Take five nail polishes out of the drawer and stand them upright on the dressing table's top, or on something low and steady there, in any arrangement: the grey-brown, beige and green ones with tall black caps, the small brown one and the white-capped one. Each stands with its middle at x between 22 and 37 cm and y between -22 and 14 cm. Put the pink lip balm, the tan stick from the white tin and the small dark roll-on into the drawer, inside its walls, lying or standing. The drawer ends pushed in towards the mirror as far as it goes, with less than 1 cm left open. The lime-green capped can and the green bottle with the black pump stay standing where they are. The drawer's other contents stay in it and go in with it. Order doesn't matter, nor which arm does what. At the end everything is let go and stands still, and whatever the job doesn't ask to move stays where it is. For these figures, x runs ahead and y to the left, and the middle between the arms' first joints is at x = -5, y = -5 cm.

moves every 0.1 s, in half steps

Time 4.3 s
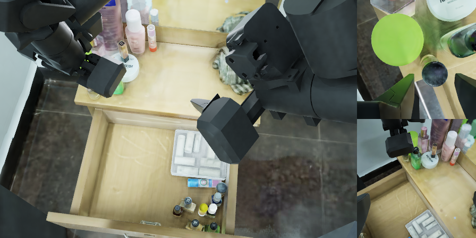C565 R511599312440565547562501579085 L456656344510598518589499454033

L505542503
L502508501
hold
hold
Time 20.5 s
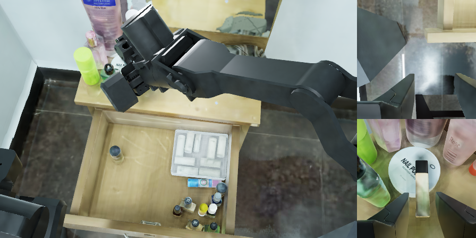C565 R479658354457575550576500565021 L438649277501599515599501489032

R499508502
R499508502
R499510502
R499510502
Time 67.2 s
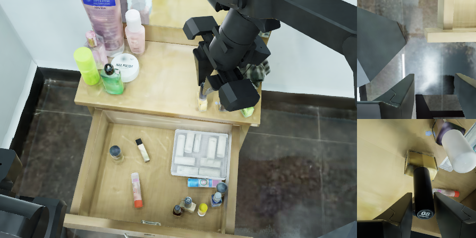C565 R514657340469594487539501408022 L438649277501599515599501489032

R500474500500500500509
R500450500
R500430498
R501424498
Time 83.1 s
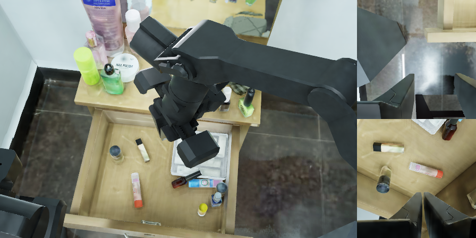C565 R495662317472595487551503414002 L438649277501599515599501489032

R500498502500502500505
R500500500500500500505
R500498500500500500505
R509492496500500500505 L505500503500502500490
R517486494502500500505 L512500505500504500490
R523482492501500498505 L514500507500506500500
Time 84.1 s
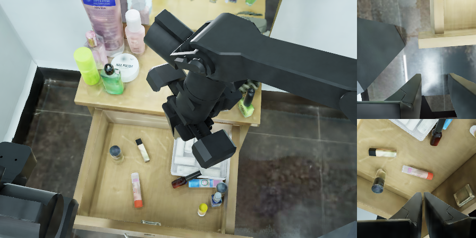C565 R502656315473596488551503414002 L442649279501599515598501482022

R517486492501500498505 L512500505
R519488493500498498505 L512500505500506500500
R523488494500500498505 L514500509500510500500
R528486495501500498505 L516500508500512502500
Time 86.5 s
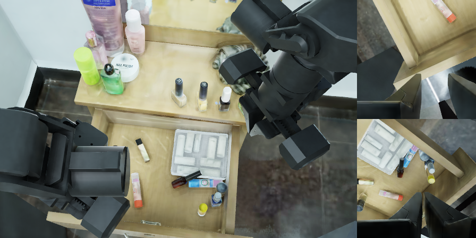C565 R533640311482598492552503415002 L461650289502599515584506446022

R526490498501498498505 L516500508500510502500
R526490498501498498505 L516500508500510502500
R528492497500500498505 L516500508500510500500
R528492497499500496505 L518500508502510500500
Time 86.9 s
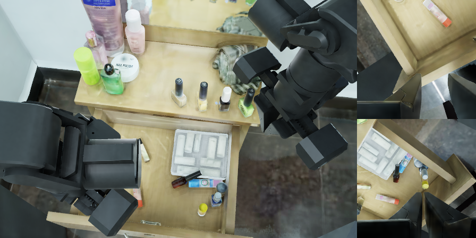C565 R538638310484598493552502415002 L464650291503599515580507441022

R528492497501500496505 L516502506500510502500
R529490499501500498505 L516500506500510502500
R528490497502500500505 L516500508500510502500
R530492497500500498505 L516500508500510502500
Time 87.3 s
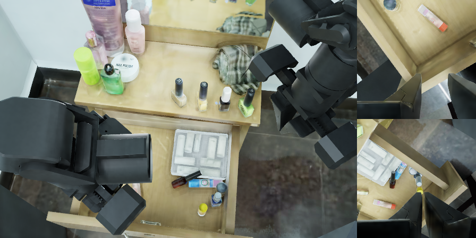C565 R543636310485599493553502415002 L467650292503599515576508435022

R528492497501500498505 L516500506500510500500
R518494498500500498505 L509502504
R514496499500500498505 L507500504500506502500
R516496498501500498505 L512500505500506502500
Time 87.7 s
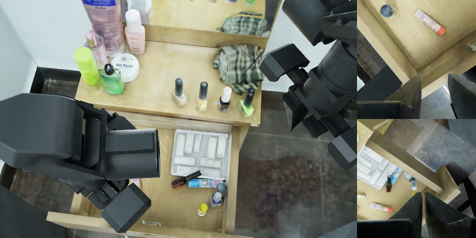C565 R547635309487599494553502415002 L470650293503599515573508432022

R520496499502500500505 L514500507500506500500
R518496498500500500505 L512502505500506500500
R516496498500500498505 L511500504
R512496499500500498505 L510500506500504502500
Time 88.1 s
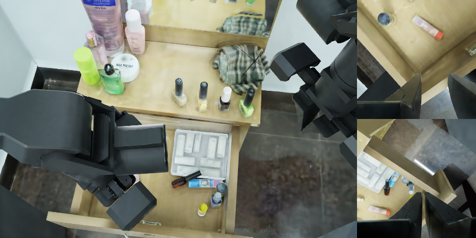C565 R551634309487599494553502415002 L472650295503599515570508429022

R512496499500498500505 L507500504500506502500
R512498499500500500505 L507500502
R510498498500500500505 L507500504500504500500
R510498498500500498505 L507500504
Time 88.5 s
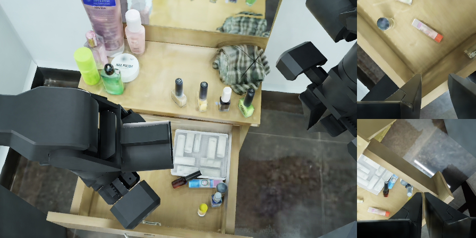C565 R553633309487599494553502415002 L473650296503599515568509427022

R510498498500500498505 L507500502500504500500
R508498500500500500505 L506500501
R508498500500500500505 L507500502500504500500
R510498498500500500505 L507500502
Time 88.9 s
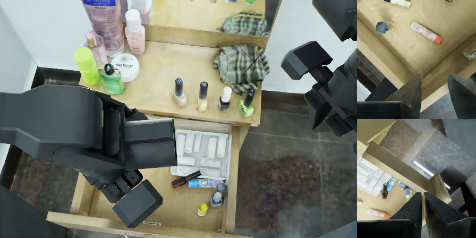C565 R555633309488599494553502415002 L475650296503599515566509426022

R510498498500500498505 L507500502500504502500
R508498500502500500505 L507502502
R508496500502500500505 L507500502
R510498498500500500505 L505500503500504500500
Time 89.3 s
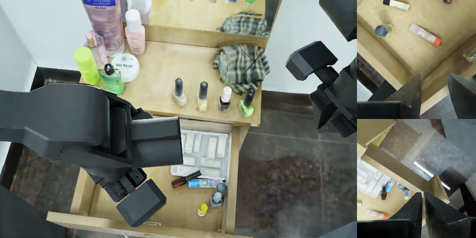C565 R556632309488599495553502415002 L476650297503599515565509425022

R508498498500500500505 L505500503
R504498499500500500505
R500500500500500498505
R500500500500500500505
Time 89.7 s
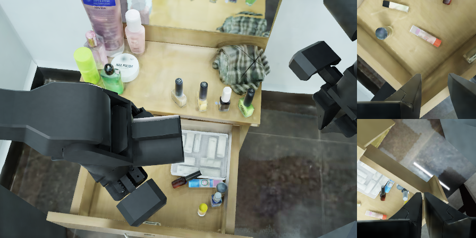C565 R557632309488599495553502415002 L476650297503599515564510424022

R500500500500500500505
R500500500500500500505
R500500500500500500505
R500500500500500500505
R500500500500500500505
R500500500500500500505 L509506502
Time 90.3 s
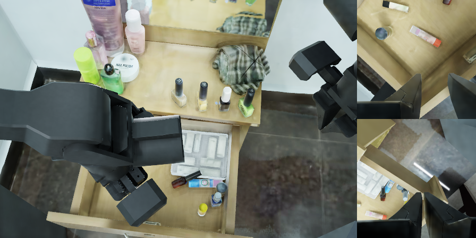C565 R557632309488599495553502415002 L477651297503599515564510424022

R500500500500500500505 L535520510500506500500
R500500500500500500505 L566540519500514502500
R500500500500500500505 L590564526501522504500
R500500500500500500505 L602586531503524503500
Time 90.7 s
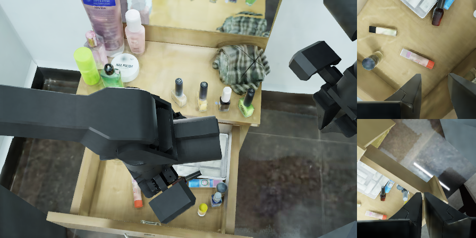C565 R557632309488599495553502415002 L491661301503599515556511418022

R500500500500500500505 L601602535502524501500
R500500500500500500505 L589610536500524502500
R500500500500500500505 L574606534500522502500
R500500500500500500505 L554588526500518502500
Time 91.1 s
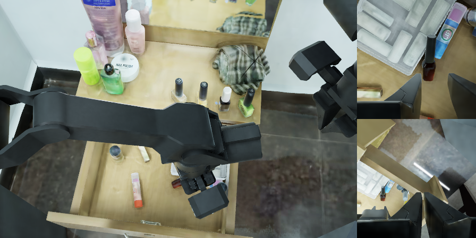C565 R557632309488599495553502415002 L507682308504599514542512410022

R500500500500500500505 L532558515500510502500
R500500500500500500505 L512524507
R500500500500500500505 L502504501
R500500500500500500505
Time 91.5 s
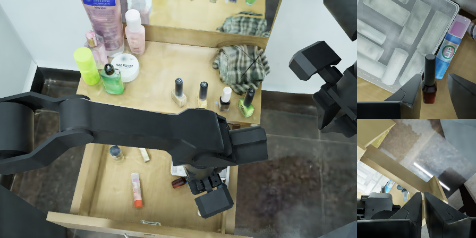C565 R557632309488599495553502415002 L510688309503599514539512409022

R500500500500500500505
R500500500500500500505
R500500500500500500505
R500500500500500500505 L500508500501500498500
R500500500500500500505 L500514502
R500500500500500500505 L501516504501498496500
R500500500500500500505 L499514504
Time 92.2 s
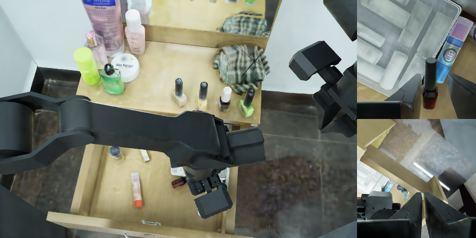C565 R557632309488599495553502415002 L510690310506599515539512409022

R500500500500500500505 L499512504501498496500
R500500500500500500505 L501508504
R500500500500500500505 L500510502
R500500500500500500505 L500508502
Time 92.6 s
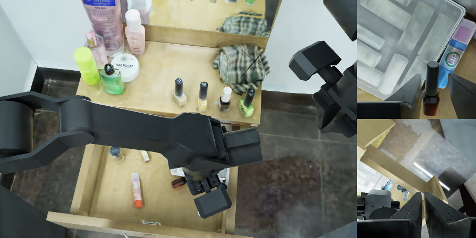C565 R557632309488599495553502415002 L510692310507599516540511409022

R500500500500500500505 L500510502
R500500500500500500505 L500508502
R500500500500500500505 L500510502
R500500500500500500505 L500510502
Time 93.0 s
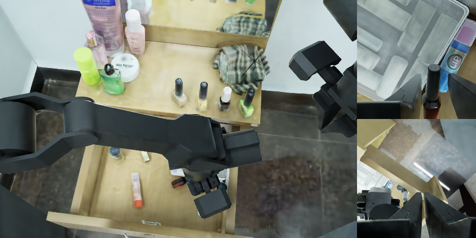C565 R557632309488599495553502415002 L510694310507599516540511409022

R500500500500500500505 L500508502
R500500500500500500505 L500508502
R500500500500500500505 L500510502
R500500500500500500505 L500510502
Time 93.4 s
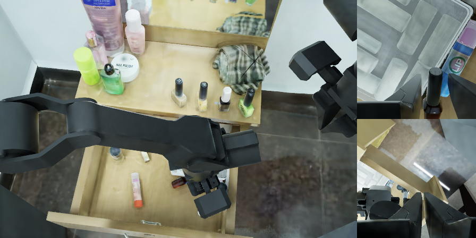C565 R557632309488599495553502415002 L510695311507599516541511409022

R500500500500500500505 L502508501
R500500500500500500505 L500506500
R500500500500500500505
R500500500500500500505
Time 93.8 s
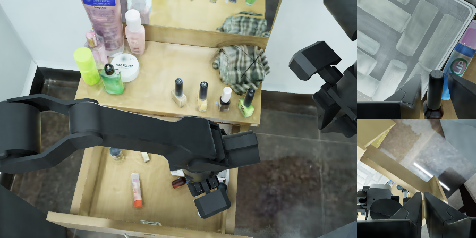C565 R557632309488599495553502415002 L510696311507599516541511409022

R500500500500500500505
R500500500500500500505
R502500500500500500505
R500500500500500500505
R500502500498500500505 L500500500500500500485
R500500500500500500505 L500500500500500500485
R498500500500500500505
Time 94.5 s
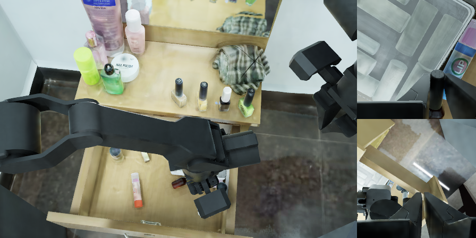C565 R557632309489599495553502415002 L510696311507599516541511409010

R500500500500500500505
R500500500500500500505
R500500500500500500505
R500500500500500500505 L500472500
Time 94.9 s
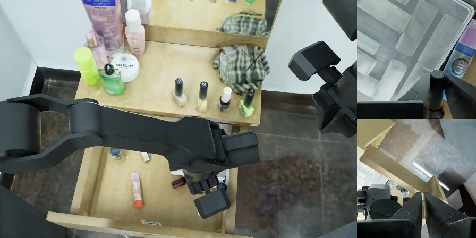C565 R557632309489599495553502415002 L510696311507599516541511409010

R500500500500500500505 L500446500
R500498500500500500505 L500414500
R500500500500500500505 L498400499
R500500500500500500505 L498404500505498488500
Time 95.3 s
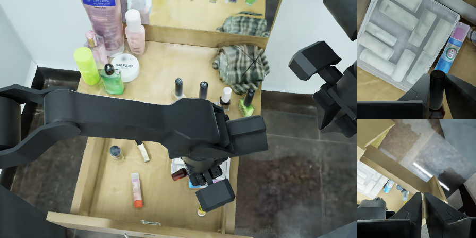C565 R557632309489599495553502415002 L510679311508598516541511409010

R500502500500500500505 L499418502511494479500
R500500500500500500505 L495436505514492474500
R500500500500500500505 L496444507516492472500
R500500500500500500505 L493452512517492469500
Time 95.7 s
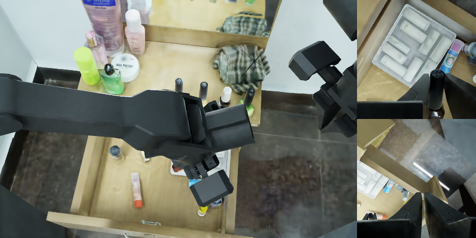C565 R557632309489599495553502415002 L510666312525593527547512413010

R500500500500500500505 L491454514517492469500
R500500500500500500505 L488454517517492469500
R500500500500500500505 L485456522517492469500
R500500500500500500505 L482464527517492469500
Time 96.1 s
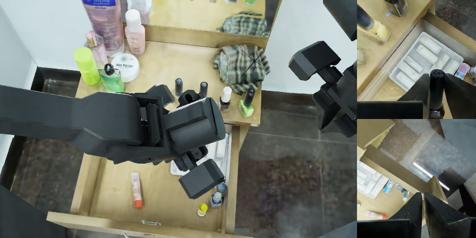C565 R557632309489599495553502415002 L507657316542582539554512417010

R500500500500500500505 L482470527516494472500
R500500500500500500505 L482476527514496474500
R500500500500500500505 L483484525513500478500
R500500500500500500505 L485488522512502481500
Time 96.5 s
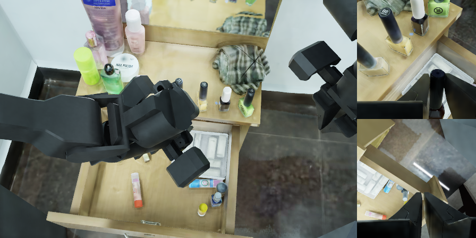C565 R557632309489599495553502415002 L504653321555569547558510419010

R500500500500500500505 L491492514507502488500
R500500500500500500505 L489492515507500486500
R500500500500500500505 L486494518508498482500
R500500500500500500505 L483494523509498479500
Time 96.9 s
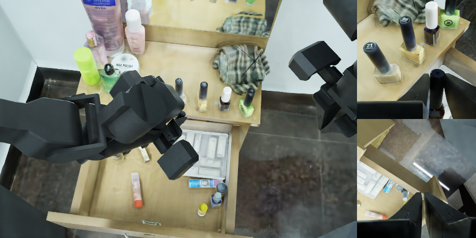C565 R557632309489599495553502415002 L501652325562560551559508419010

R500500500500500500505 L489496515505498488500
R500500500500500500505 L490496517505498488500
R500500500500500500505 L486498520508496484500
R500500500500500500505 L481498525510496481500
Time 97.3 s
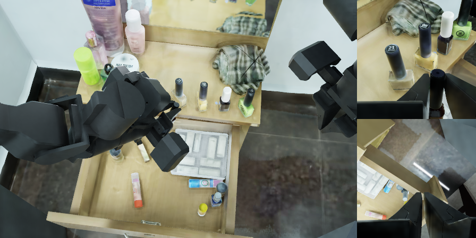C565 R557632309489599495553502415002 L499652329566551555561505421010

R500500500500500500505 L486500518507496486500
R500500500500500500505 L488500517507496486500
R500500500500500500505 L486502520507496486500
R500500500500500500505 L485502522509496486500
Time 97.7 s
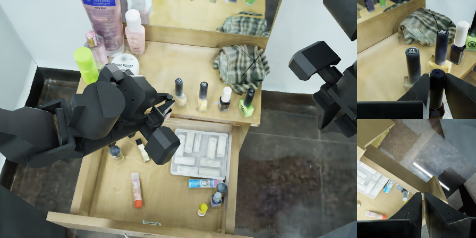C565 R557632309489599495553502415002 L496652333569541559564503423010

R500500500500500500505 L484502520507496486500
R500500500500500500505 L490502511504498491500
R500500500500500500505 L492504508502496493500
R500500500500500500505 L493504512504496493500
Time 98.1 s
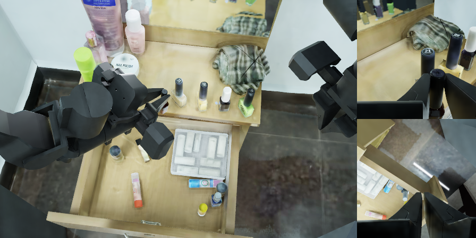C565 R557632309489599495553502415002 L494652335571534562566501425010

R500500500500500500505 L489504515504496493500
R500500500500500500505 L489504513504496493500
R500500500500500500505 L492504510502498493500
R500500500500500500505 L494502510502498493500
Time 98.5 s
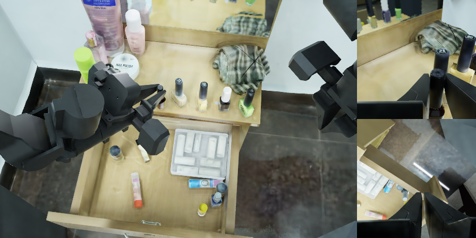C565 R557632309489599495553502415002 L492653338570529565568500427010

R500500500500500500505 L492502510502496493500
R500500500500500500505 L494502508503498495500
R500500500500500500505 L495500505
R500500500500500500505 L495504505502498500500
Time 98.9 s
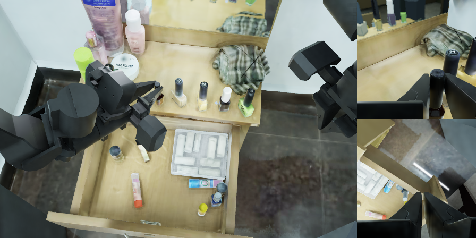C565 R557632309489599495553502415002 L491653340570526566569499427010

R500500500500500500505 L495504505
R500500500500500500505 L496504507
R500500500500500500505 L494504508
R500500500500500500505 L495504505500498500500
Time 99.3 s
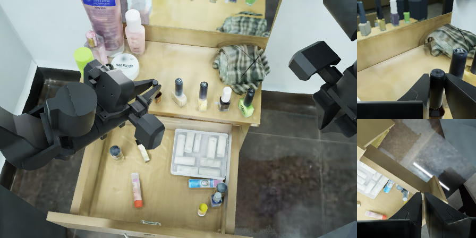C565 R557632309489599495553502415002 L490653341570525567570499428010

R500500500500500500505 L495504505
R500500500500500500505 L496504507
R500500500500500500505 L494504508
R500500500500500500505 L495504505498498500500
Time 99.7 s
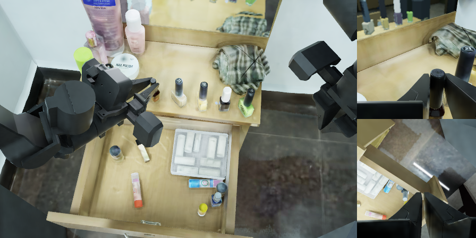C565 R557632309489599495553502415002 L488654342569525568570499429010

R500500500500500500505 L497502505
R500500500500500500505
R500500500500500500505
R500500500500500500505
R500500500500500500505
R500500500500500500505 L500502500
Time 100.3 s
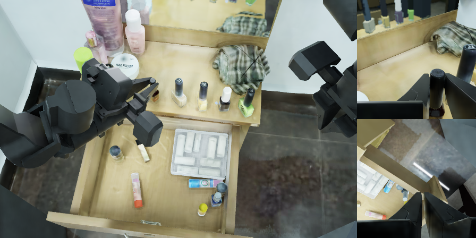C565 R557632309489599495553502415002 L488654343569526568571499429010

R500500500500500500505 L500508500
R500500500500500500505 L500510500
R500500500500500500505 L500512500
R500500500500500500505 L500508500
